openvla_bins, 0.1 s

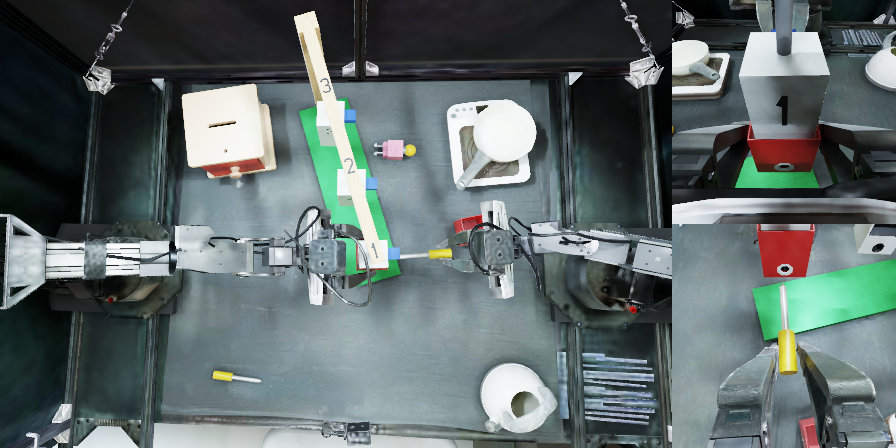R 186 51 693, -77 11 63, -6 -99 11, 14. L 57 54 686, 92 2 40, 2 99 -11, 49. Camera 851, -5 -11 -99

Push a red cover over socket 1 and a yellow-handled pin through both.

126 128 128 127 127 128 0 128 128 128 128 128 128 147
